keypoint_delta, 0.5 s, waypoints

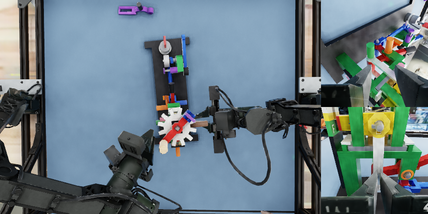R 69 607 -51, -97 21 -9, -9 -2 100, 3. L -43 571 -96, 43 62 66, -7 -71 70, 29. Camera 697, -3 100 -2, 100 3 0

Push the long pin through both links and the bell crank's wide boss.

R494500500500500504500500496 L499500500501496502501502496
